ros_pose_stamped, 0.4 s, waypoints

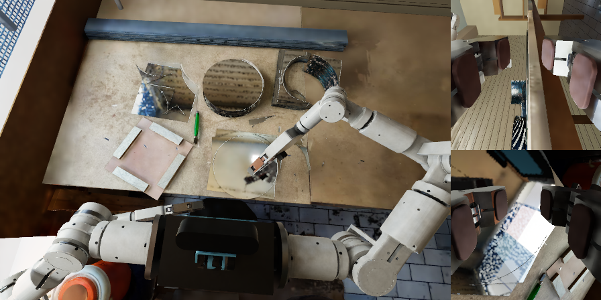R 313 -128 92, -37 44 -82, -50 65 58, 51. L 146 98 5, 25 -97 1, 3 0 -100, 51. Camera 68 -9 1088, 31 2 -95, 8 -100 1
right_pose: {position: {x: 0.3132, y: -0.1279, z: 0.0924}, orientation: {x: 0.311, y: -0.901, z: -0.283, w: 0.105}}
right_gripper: {position: 0.0509}
left_pose: {position: {x: 0.1463, y: 0.0985, z: 0.0049}, orientation: {x: -0.081, y: 0.698, z: -0.704, w: 0.100}}
left_gripper: {position: 0.0512}

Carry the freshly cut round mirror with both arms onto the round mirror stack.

right_pose: {position: {x: 0.3182, y: -0.1034, z: 0.0737}, orientation: {x: 0.307, y: -0.888, z: -0.321, w: 0.118}}
right_gripper: {position: 0.0506}
left_pose: {position: {x: 0.1461, y: 0.0983, z: 0.0051}, orientation: {x: -0.081, y: 0.698, z: -0.704, w: 0.099}}
left_gripper: {position: 0.0508}
